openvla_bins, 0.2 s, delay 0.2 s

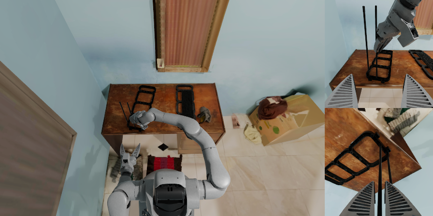R -242 79 1439, -37 3 93, -75 58 -32, 24. L -231 272 1286, -2 -60 80, 100 -3 0, 119. Camera 1513, -1 -52 -85

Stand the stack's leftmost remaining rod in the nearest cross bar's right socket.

129 129 127 128 127 128 74 128 128 128 128 128 128 252
